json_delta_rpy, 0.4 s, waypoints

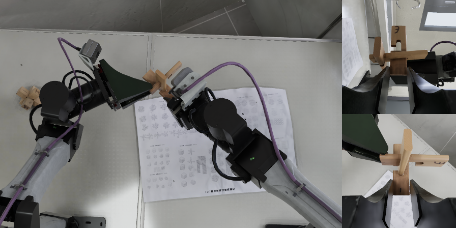R 325 47 220, 61 70 -37, 75 -66 -2, 27. L 338 105 232, 47 -88 -1, 3 0 100, 27. Camera 146 42 1028, 17 1 -99, 4 -100 0

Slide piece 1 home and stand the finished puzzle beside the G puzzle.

{"right": {"position": {"x": 9.2, "y": -4.5, "z": 3.2}, "rotation": {"roll": -0.6, "pitch": 1.0, "yaw": -1.3}, "grip": 0.00}, "left": {"rotation": {"roll": 0.1, "pitch": -0.1, "yaw": 0.8}, "grip": 0.00}}
